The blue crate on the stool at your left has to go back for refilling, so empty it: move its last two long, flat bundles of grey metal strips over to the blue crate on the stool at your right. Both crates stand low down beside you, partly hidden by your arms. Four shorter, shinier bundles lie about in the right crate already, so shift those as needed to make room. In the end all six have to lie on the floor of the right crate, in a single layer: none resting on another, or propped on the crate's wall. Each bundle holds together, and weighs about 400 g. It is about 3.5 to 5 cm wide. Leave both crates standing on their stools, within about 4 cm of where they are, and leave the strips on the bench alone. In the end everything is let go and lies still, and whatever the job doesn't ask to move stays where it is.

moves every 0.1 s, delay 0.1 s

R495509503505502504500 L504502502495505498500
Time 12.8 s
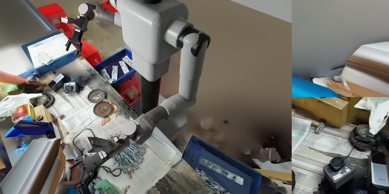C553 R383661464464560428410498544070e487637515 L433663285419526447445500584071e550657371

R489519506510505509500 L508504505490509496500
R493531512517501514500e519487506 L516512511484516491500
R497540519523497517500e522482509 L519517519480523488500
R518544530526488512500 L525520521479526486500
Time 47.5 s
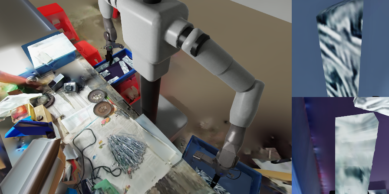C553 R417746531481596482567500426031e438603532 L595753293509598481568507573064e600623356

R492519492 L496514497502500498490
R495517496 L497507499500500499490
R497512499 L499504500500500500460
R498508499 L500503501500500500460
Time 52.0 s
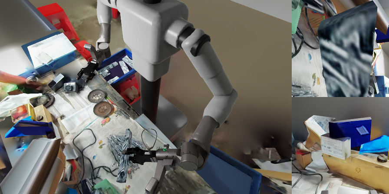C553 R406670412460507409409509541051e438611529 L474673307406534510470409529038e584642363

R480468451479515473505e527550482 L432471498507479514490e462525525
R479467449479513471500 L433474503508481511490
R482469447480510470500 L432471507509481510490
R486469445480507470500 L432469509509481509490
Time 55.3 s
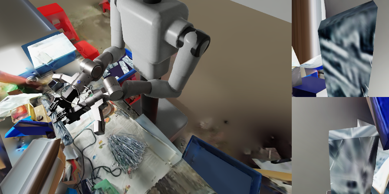C553 R401649340446530421523595520037e456656465 L409648333414530458476405480039e534657387

R500499500500500500463
R500499500500500500463
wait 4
L500500499500500500527
L501500499500500500527
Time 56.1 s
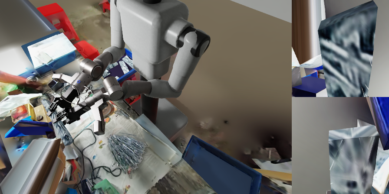C553 R401649340446530421524595520037e456656465 L409648333414530458476405480040e534657387

L501500499500500500523e505501486
R500498499e494499501 L501504499500500499506e505501486
R491499507e490499508 L512501497
R481498515 L524498495
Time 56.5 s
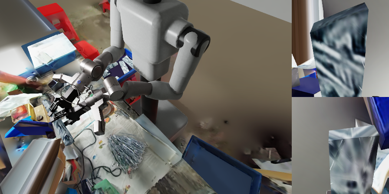C553 R401649341446531421524595520037e455656466 L409647333414530458477405480064e537657383

R475497525503502510490 L539498481e537501476
R477497531506503519490 L547500472499498499500e546499470
R483496536510503527490 L551504459496496497505
R486494540513503533490 L549508456497496497505
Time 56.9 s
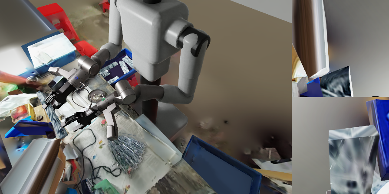C553 R391648351439524425506596526037e450654475 L424647325415530457476405481064e549657378

R490493541515501534490 L543509458497496497505
R493494542516500534490e493486545 L538507464497497497500
R495493541516500533490e496483544 L527505474498498498500
R496496540517500532490 L520504480
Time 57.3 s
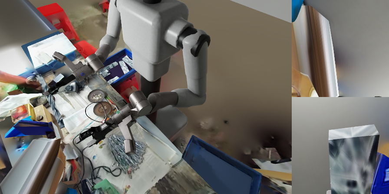C553 R387644368430505429460579546037e445649492 L440649310417531453474405484070e562655374

R497497537519498532490 L510502491
R499498535521498532490 L504501496
R500500532522497531490e491470536
R500502530522497530490e492469533
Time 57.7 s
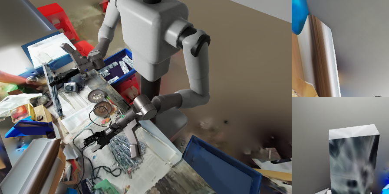C553 R386642382432492427430536561037e440638509 L444650307418531452473405485070e565654374

R500505529523497529490
R501507528524496529490
R503510527524495529490
R504512527524495528490e488460520
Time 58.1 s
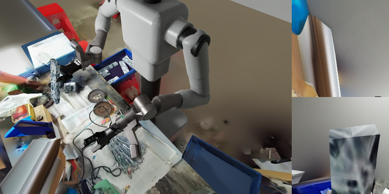C553 R387644393441490420422482560037e435624520 L444650306418531452473405484070e565654373

R507517528525495527490e489458517
R508520529525494527490
R513524530525492527490
R515526533525491527490
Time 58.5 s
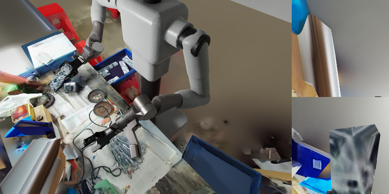C553 R391651404451498413436433538037e429606526 L444650307418531452473405484070e565654373

R521532538526490525490
R527536541526488525490
R534538544525486521490
R537537547524486518490
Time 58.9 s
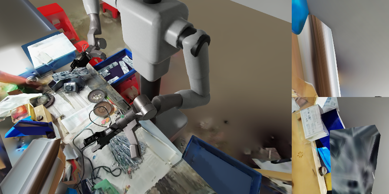C553 R400663419462515409465406500037e419587522 L444650307418531452473405484070e565654373

R540536548521486515490
R542533548519486512490
R541531550518488510490e489493486
R540529551517488508490
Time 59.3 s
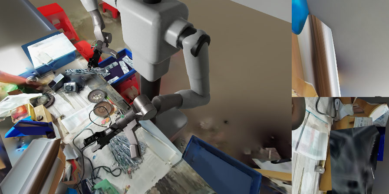C553 R416677437475535410490406467037e413580515 L444650307418531452473405484070e565654373

R542529553517488505490
R540528555518488505490
R539525556517488505490
R538523557517489504490
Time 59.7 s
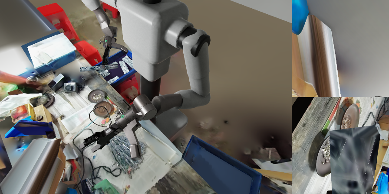C553 R432688458485554417507417445037e410580513 L444650307418531452473405484070e565654373

R537523559517490503490 Le497501504
R536523559517489502490 Le497501504
R532525561518489503490
R528525562519490503490
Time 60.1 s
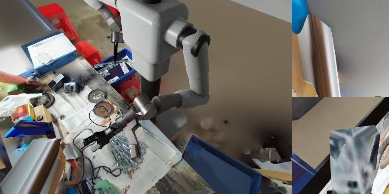C553 R446698481494572431522434428037e411583514 L443650307418531452474405484070e565654374

R521529562520489504490
R514533560521488505490
R497541552522487510490e517506519
R486546545522485513490e522507522
